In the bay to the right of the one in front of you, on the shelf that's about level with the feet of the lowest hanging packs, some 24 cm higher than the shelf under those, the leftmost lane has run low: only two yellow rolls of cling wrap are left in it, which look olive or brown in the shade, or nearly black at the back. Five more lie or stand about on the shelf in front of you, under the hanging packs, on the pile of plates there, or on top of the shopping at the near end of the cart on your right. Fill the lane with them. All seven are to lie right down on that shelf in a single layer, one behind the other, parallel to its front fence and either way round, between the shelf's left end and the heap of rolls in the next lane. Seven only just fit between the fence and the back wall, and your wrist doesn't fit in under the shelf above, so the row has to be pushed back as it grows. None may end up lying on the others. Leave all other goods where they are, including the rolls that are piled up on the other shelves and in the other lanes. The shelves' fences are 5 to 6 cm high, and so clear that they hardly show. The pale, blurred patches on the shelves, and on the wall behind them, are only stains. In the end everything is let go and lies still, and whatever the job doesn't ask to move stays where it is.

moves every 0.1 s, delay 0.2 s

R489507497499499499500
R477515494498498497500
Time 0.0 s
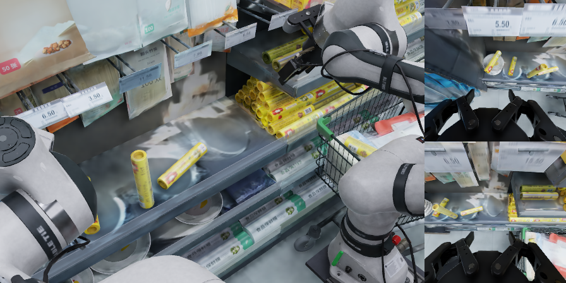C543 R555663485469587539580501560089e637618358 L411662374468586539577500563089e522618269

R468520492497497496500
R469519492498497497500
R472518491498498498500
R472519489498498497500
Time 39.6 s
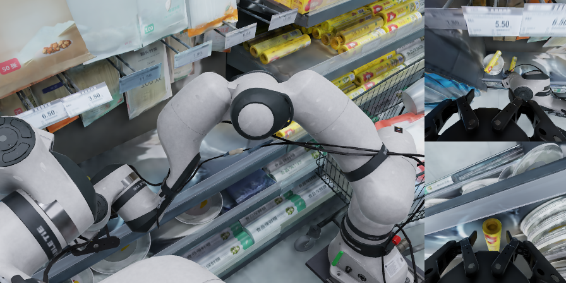C543 R411759439472582551406489466078e526639426 L411662374468586539577500563089e522618269

R498501502500500500460
R500498500501500500460
R501499499500500500460
R500499499500500500460
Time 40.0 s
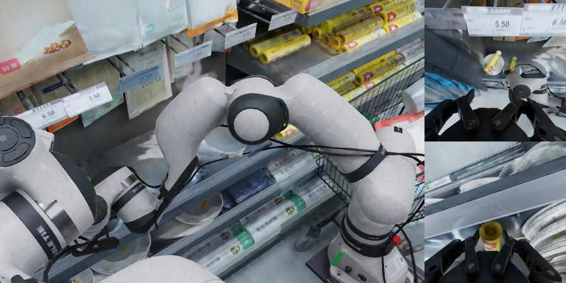C543 R410761440472582551407490466055e525641426 L411662374468586539577500563089e522618269

R500499500500500500460
R500499500500500500460
R500499500500500500460
hold
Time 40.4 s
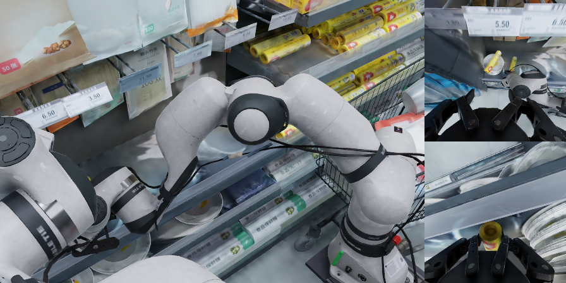C543 R410761440472582551407490466048e525640426 L411662374468586539577500563089e522618269

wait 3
R503485503500501502490
R506471505500502504490
R515466512501506505490
R522475517502508505490
R525484519502509504490
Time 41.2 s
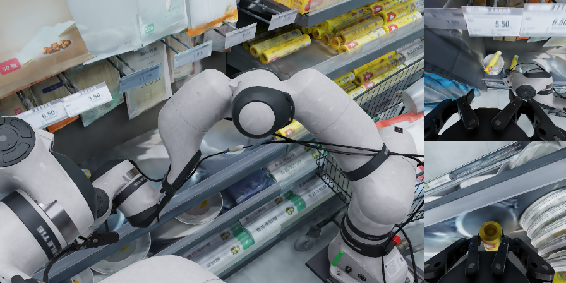C543 R412751442470580552406485470048e528634426 L411662374468586539577500563089e522618269

R524484520502508504490
R524483520502508504490
R525485521502509504490
R525486520502509504490
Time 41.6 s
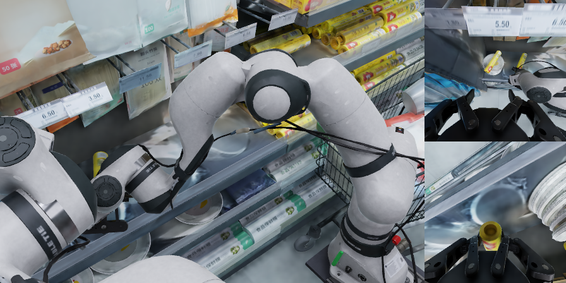C543 R423743452474577559404480483048e535623426 L411662374468586539577500563089e522618269

R525485520503509504490
R525486520503508504490
R525486520503508504490
R525486521502509505490
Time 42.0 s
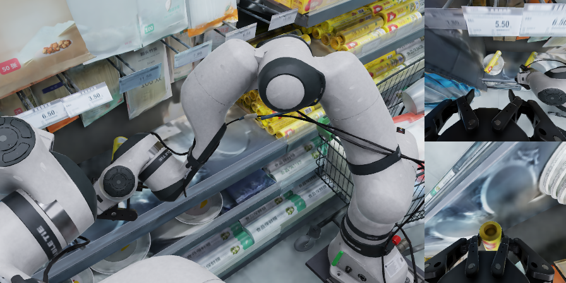C543 R433738460477574564403475494048e541616426 L411662374468586539577500563089e522618269

R525486521502509505490
R525486520503508504490
R525486520503508504490
R525486520503508505490
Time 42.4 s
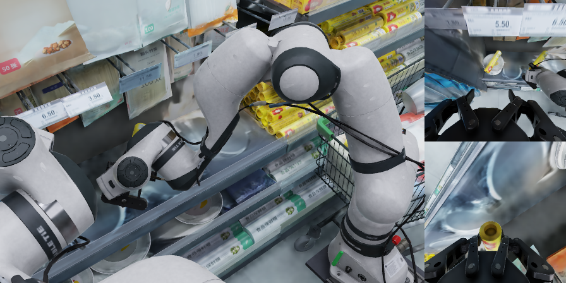C543 R443732469481571568405469506048e547610425 L411662374468586539577500563089e522618269

R525486520503508505490
R525486521503508505490
R524486520503508505490
R524486520503507505490
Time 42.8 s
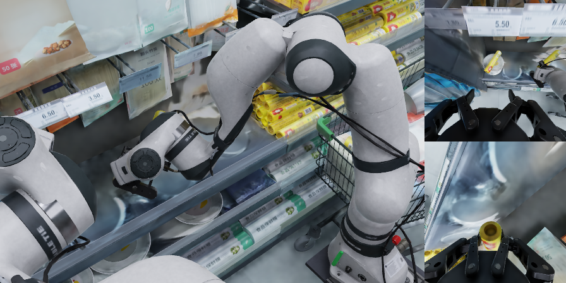C543 R454726478486567573409463516048e553605424 L411662374468586539577500563089e522618269

R525487520503507505490
R525486520503508505490
R525486520503508505490
R525486519503508505490
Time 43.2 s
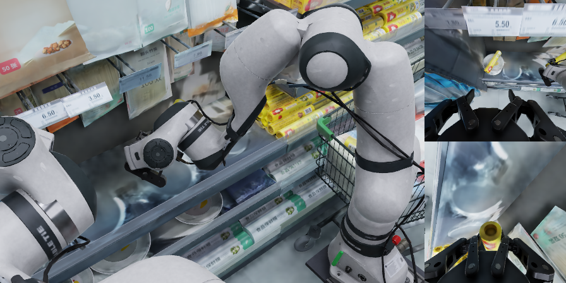C543 R465721486490563577414455525048e560601423 L411662374468586539577500563089e522618269

R525487520503507505490
R525486520503507505490
R525486520503508505490
R525486519503508505490
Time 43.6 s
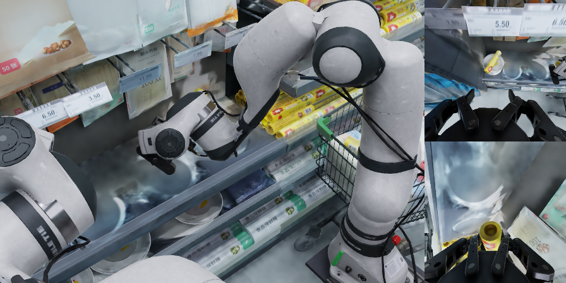C543 R475715495495560580421448534048e566597421 L411662374468586539577500563089e522618269

R525486519503507505490
R525486519504507506490
R526486520504507506490
R525487519503507505490
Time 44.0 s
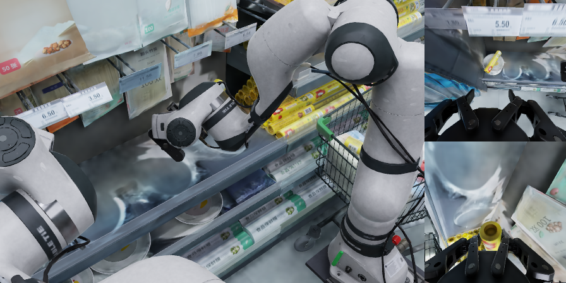C543 R486709503500556583430441540048e572595420 L411662374468586539577500563089e522618269

R525487519503508505490
R525486519504508505490
R526486518504507505490
R524487517503506505490
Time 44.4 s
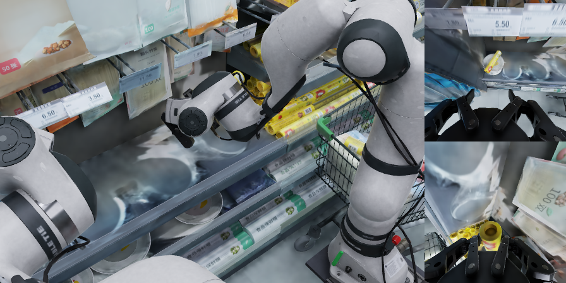C543 R498704511506553585440434546048e577593418 L411662374468586539577500563089e522618269

R520489515503505505490
R514492512502504504490
R506496506502502502490
R506495505501502501490
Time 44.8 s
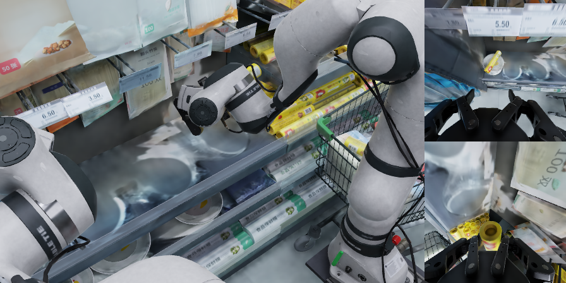C543 R507700517510551586449429548048e581592417 L411662374468586539577500563089e522618269

R507495505502502501490
R509494506502502502490
R506495505
R504497504501501501490
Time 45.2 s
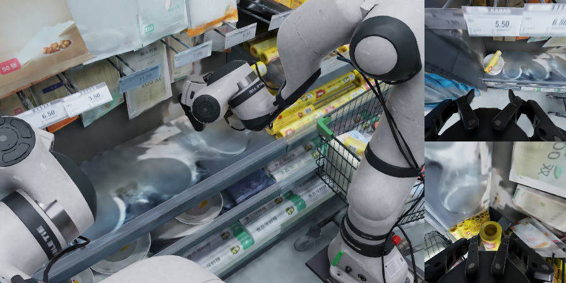C543 R510698520512549586452427548048e583591417 L411662374468586539577500563089e522618269

R504497505501502501490
R504496504
R504496505501501501490
R503497503
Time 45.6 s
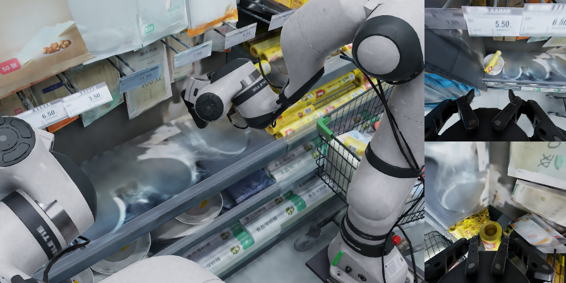C543 R512697521513549586454426549048e584591416 L411662374468586539577500563089e522618269

hold
hold
R498498501
R498498501
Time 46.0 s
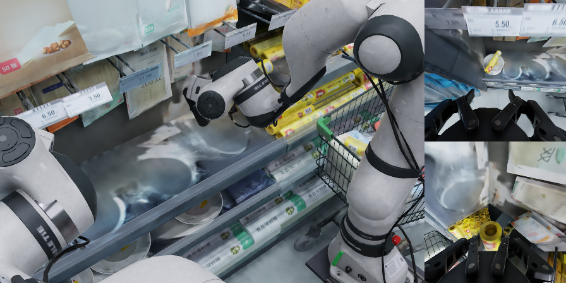C543 R513697522513549586455425549048e584591416 L411662374468586539577500563089e522618269

hold
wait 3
R509500508501501501490
R518500517502501502490
R525500523502500502490
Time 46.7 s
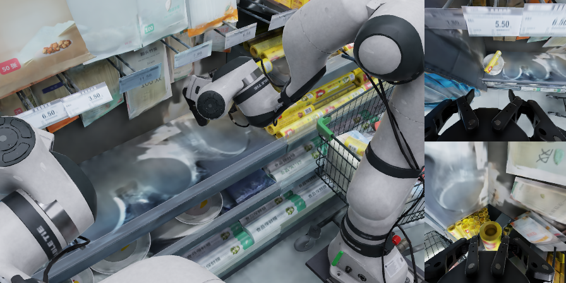C543 R513696522513548587456424548048e585591416 L411662374468586539577500563089e522618269

R524500521501500503490
R524500519500500503490
R525503518500500503490
R526503518500499503490
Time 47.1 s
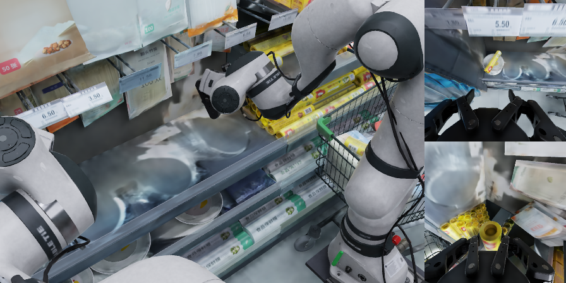C543 R524696532512547588459422547048e587591417 L411662374468586539577500563089e522618269

R526502518500499503490
R525501517500499503490
R527501518
R525503518500500503490
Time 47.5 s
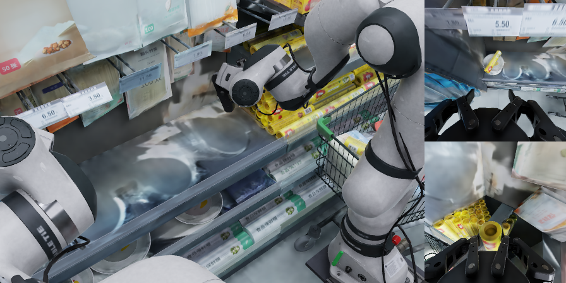C543 R535697540510547588462420547048e590590419 L411662374468586539577500563089e522618269

R523503520500500504490
R514504525500500503490
R507504529501500503490
R496503524
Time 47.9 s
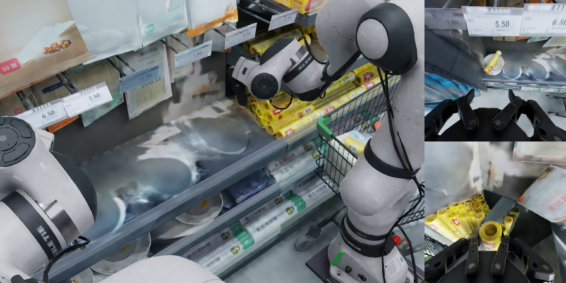C543 R545698548509547588465419547048e590591421 L411662374468586539577500563089e522618269

R492502517502498502490
R494500507501499501517
R498501502500499500517
R500502500499500500517
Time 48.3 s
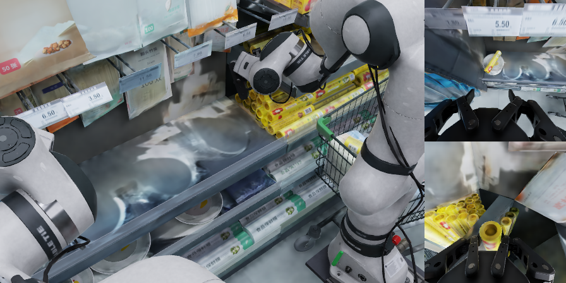C543 R543698555506545589467417544051e587592427 L411662374468586539577500563089e522618269

R500503500499500500511
R493503494
R485503488499499501500
R479501483
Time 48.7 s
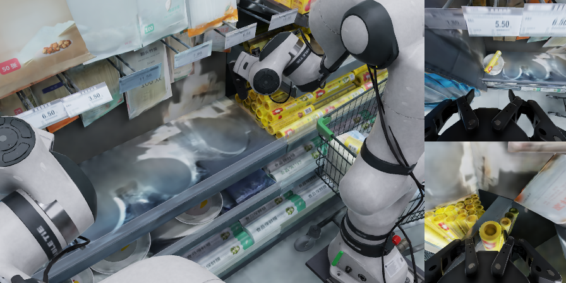C543 R541699554506546589467417545065e587592426 L411662374468586539577500563089e522618269

R481500483500499501500
R482500483500499501500
R481500483
R489499489500500501461
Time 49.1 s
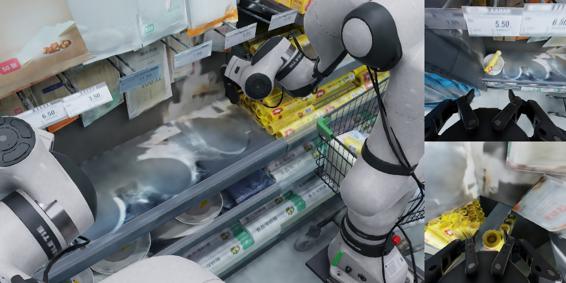C543 R533699548503546589467416544065e586592425 L411662374468586539577500563089e522618269

R496499495500500500461
R504500500500500500463
R503500500500500500473
R512498503500501500483
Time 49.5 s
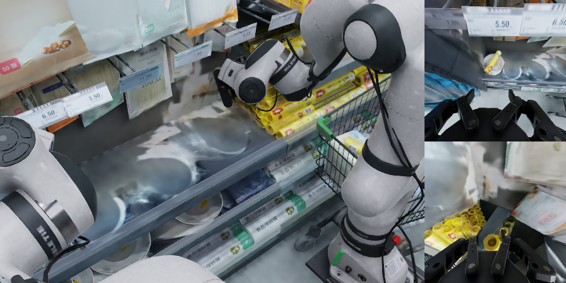C543 R530698546503545589467416543042e586592423 L411662374468586539577500563089e522618269

R522496507500502499494
R528495511500503499500
R525496511500502499500
R515498507
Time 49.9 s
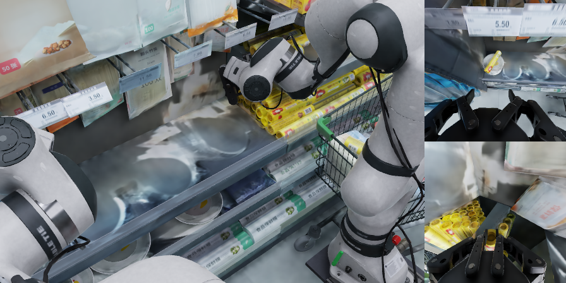C543 R537697549505544590468416544025e588592423 L411662374468586539577500563089e522618269

R512500506500501499500
R512500507
R515501510500502499500
R511502508
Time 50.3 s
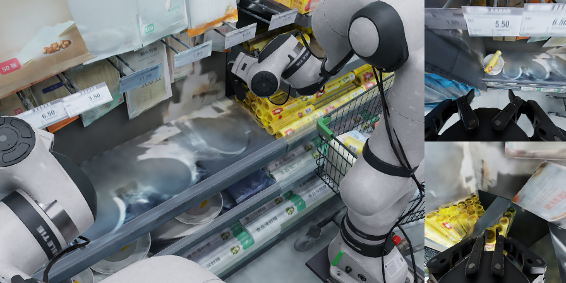C543 R543696552508543590468416543025e589591423 L411662374468586539577500563089e522618269

R506502506
R505502504499500499500
R507502505
R506502505499501499500
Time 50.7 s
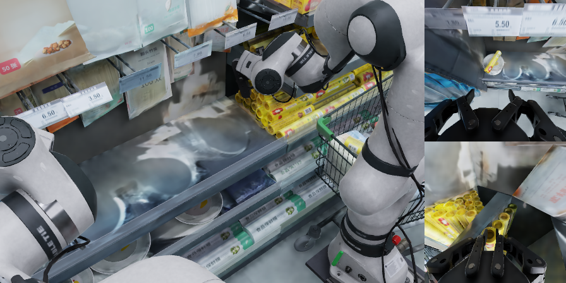C543 R547696555509543590467416544025e589592424 L411662374468586539577500563089e522618269

R507502505
R507502505
R504503503
R501502501
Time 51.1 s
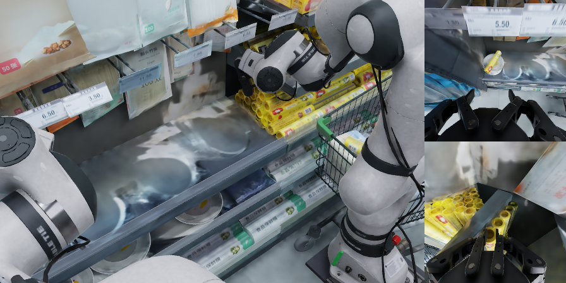C543 R549696557510543590467417544025e589592425 L411662374468586539577500563089e522618269

R500502500
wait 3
R494499488502503501500
R489497477504506501500
R496492466505510501540
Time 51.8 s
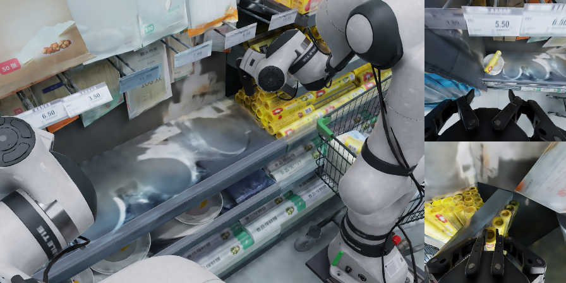C543 R549696556511543589468416544025e590592424 L411662374468586539577500563089e522618269

R509490466505512502540
R520488469505512502540
R519490469505512502540
R519490469504512503531
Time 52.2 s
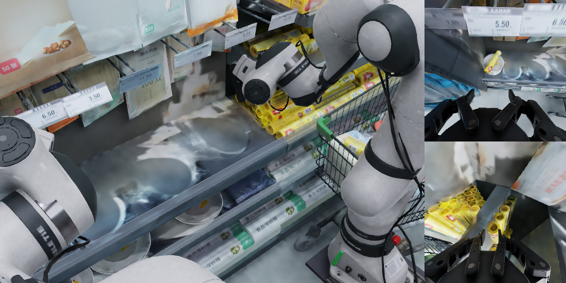C543 R550692543523537590477412542047e592590417 L411662374468586539577500563089e522618269

R520489471503511503522
R522488472502509504512
R522488471502509504500
R522488471501509505500
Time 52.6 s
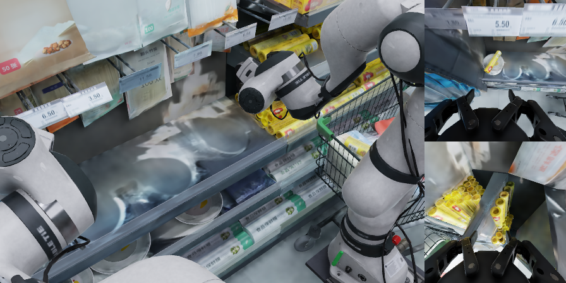C543 R559688532536534587489409540079e599589408 L411662374468586539577500563089e522618269

R522488471501509505500
R523489473500508506500
R523488473499508507500
R524488474497508508500
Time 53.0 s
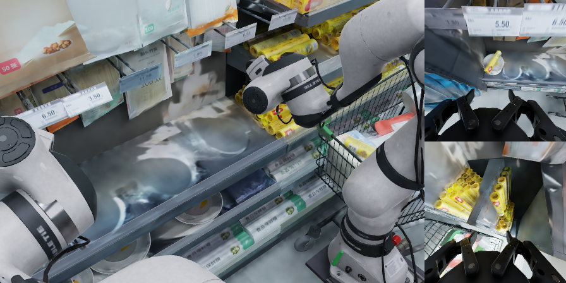C543 R568683521543536583502408539078e609591397 L411662374468586539577500563089e522618269

R525487475496507508500
R527488478495507510500
R528488480495506511500
R530490483493505513500
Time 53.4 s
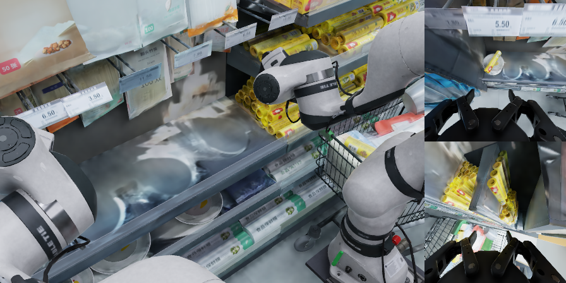C543 R577678512546545576519411542078e622597384 L411662374468586539577500563089e522618269

R531493485492504514500
R533497489490502515500
R533501492490500515500
R533507495491498515500
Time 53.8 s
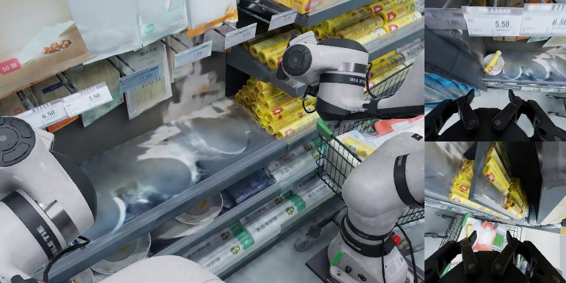C543 R590674506541562567539422548078e637609370 L411662374468586539577500563089e522618269

R533511497491498514500
R530517500492497513500
R528519503492497512500e517523493
R525522504493496511500e516519498
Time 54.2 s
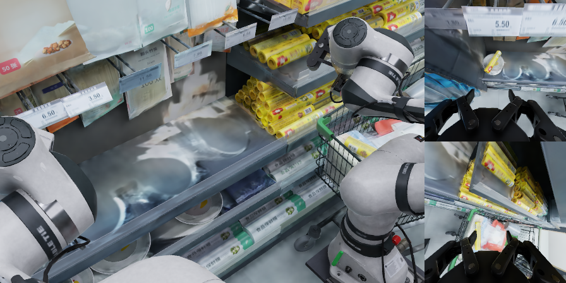C543 R604678505525577559553438558078e646622362 L411662374468586539577500563089e522618269

R524523505494496510500
R520525506495497509500
R520528506495497508500
R517530507495497507500
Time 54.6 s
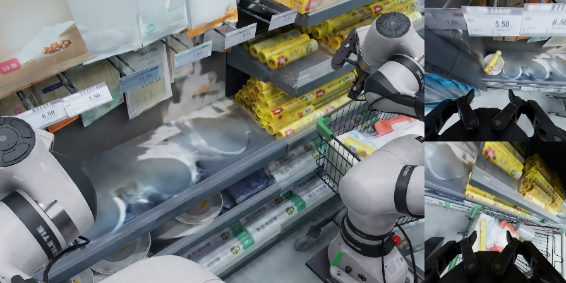C543 R614688507511585552559452565078e651627361 L411662374468586539577500563089e522618269

R516530508495498506500
R513531508495498505500
R512531508494498504500
R511532508494499504500
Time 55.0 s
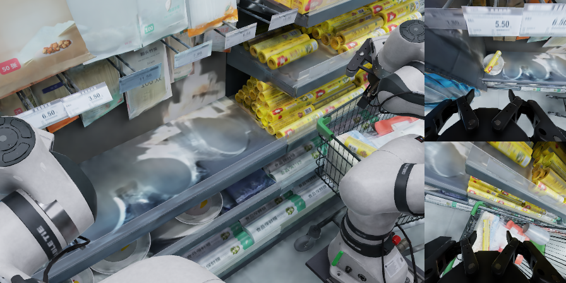C543 R621700509502589546561463570078e654627366 L411662374468586539577500563089e522618269

R510532509494499503500
R508533509494499503500
R507533509494500502500
R505534509493500501500
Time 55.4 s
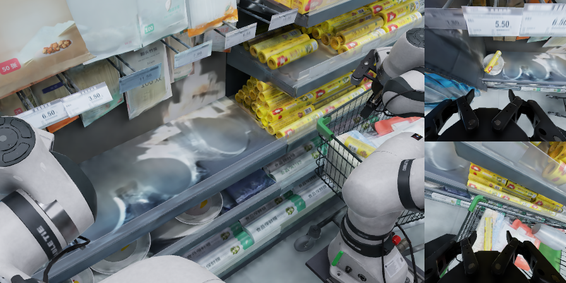C543 R626714512497593537562473573078e657623376 L411662374468586539577500563089e522618269

R504534509492501500500
R502534510491501500500
R502533510490501499500
R500521505494501499500
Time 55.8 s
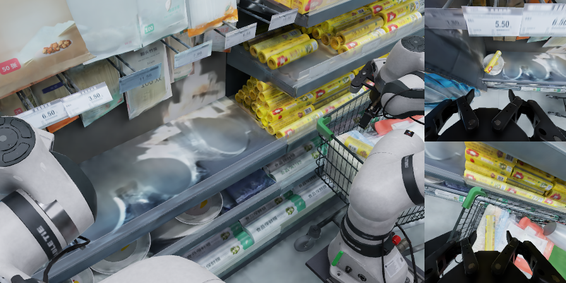C543 R628730515497597525563483575078e660620392 L411662374468586539577500563089e522618269

R499517505494501499500
R499518501494501499500
R499522504492501499500
R497513506495501499500
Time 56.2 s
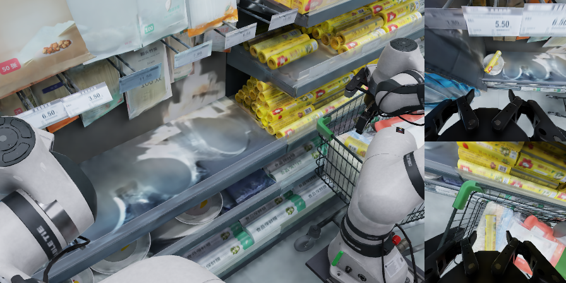C543 R629737516499599517564488576078e661619403 L411662374468586539577500563089e522618269

R498510503496501499500
R499510499497501499500
R498510500496501499500
R497508503496501499500
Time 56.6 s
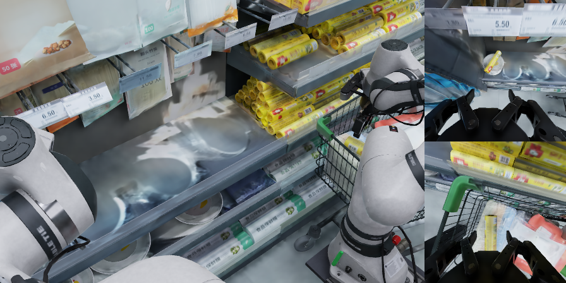C543 R628742517501599510566492575078e662620412 L411662374468586539577500563089e522618269

R498507502497500499500
R498508500497500499500
R499508500497501499500
R498506501
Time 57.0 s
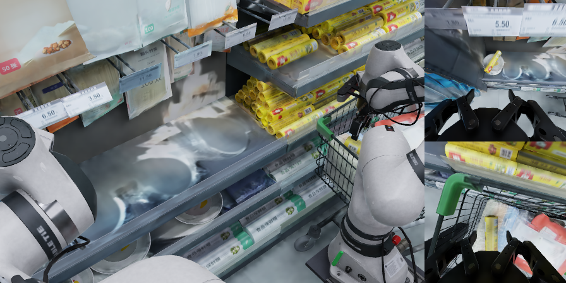C543 R627745518502600506566494575078e662621416 L411662374468586539577500563089e522618269

R498503501
hold
hold
R499500498
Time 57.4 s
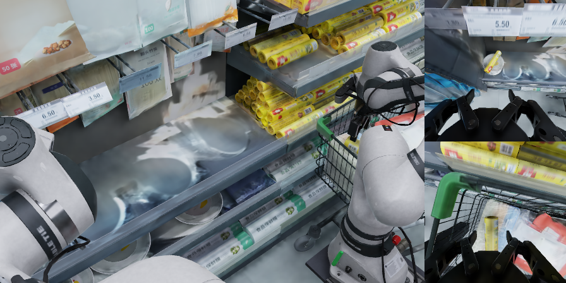C543 R627746519503600505567494574078e662621419 L411662374468586539577500563089e522618269

R498500499
hold
hold
hold
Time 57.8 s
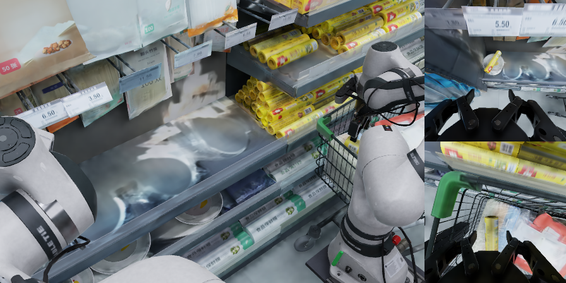C543 R627746518503600504566495575078e662622420 L411662374468586539577500563089e522618269

hold
R501512501498500501500
R501523502496501503500
R500530504496501503500
R499528504497500502500
R500522501
R500519501499500501500
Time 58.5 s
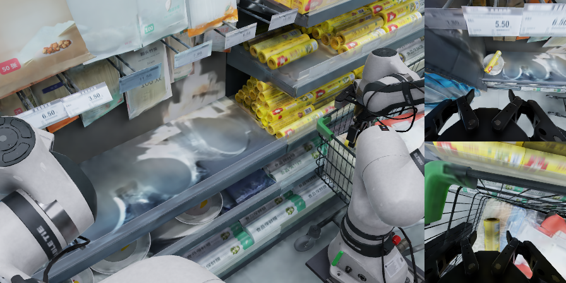C543 R627756518499600499567501574078e665627424 L411662374468586539577500563089e522618269

R501510502500500501460
R501504502500500500460
R501500502500500499460
R501500501500500499460
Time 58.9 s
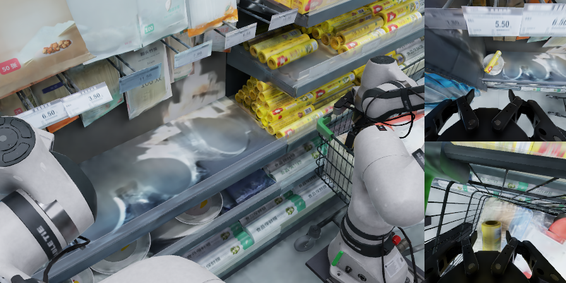C543 R627761518498600498567503574065e666631427 L411662374468586539577500563089e522618269

R501500501500501499460
R501500501500501500460
R501500501500500500460
R500500501500500500460
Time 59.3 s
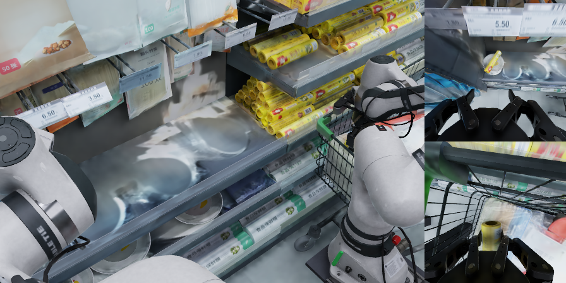C543 R627761519498600498567503574047e666631427 L411662374468586539577500563089e522618269

hold
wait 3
R500485500501499499490
R499470500502498499490
R493453498504494498490
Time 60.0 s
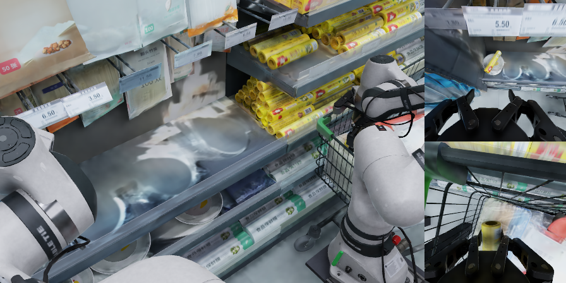C543 R627760519499600499567502574047e665629425 L411662374468586539577500563089e522618269

R487449497505491498490
R478451495506489499490
R474453494506487499490
R471463492506488499490
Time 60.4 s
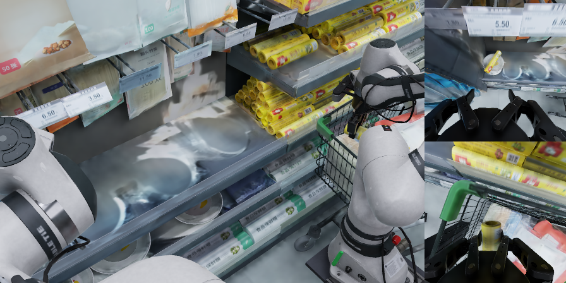C543 R621740520501600506558494582047e662622417 L411662374468586539577500563089e522618269

R472471492506490498490
R471480493505490499490
R471482495505491499490
R471486495505491500490e497496494
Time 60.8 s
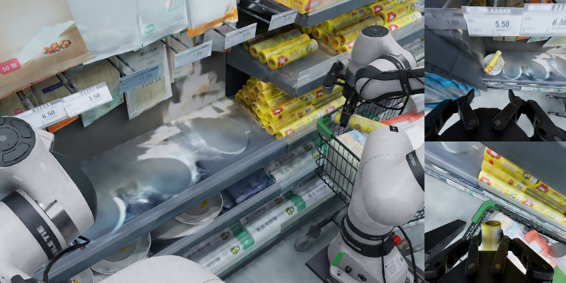C543 R609727518501599515543486589047e660617410 L411662374468586539577500563089e522618269

R470488496505491500490
R469491495505491499490
R469493496505491499490
R467494496506491500490
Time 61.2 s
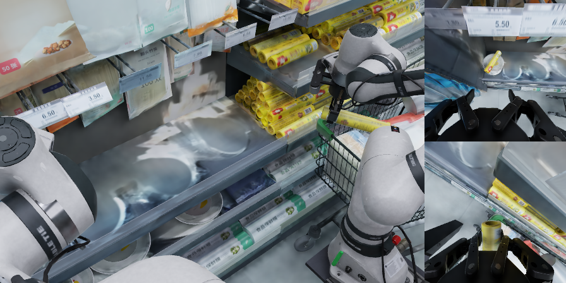C543 R594722515498598522529479594047e659616409 L411662374468586539577500563089e522618269

R468494496506491500490
R468494494505491499490
R467495494505491500490
R467495495505492500490
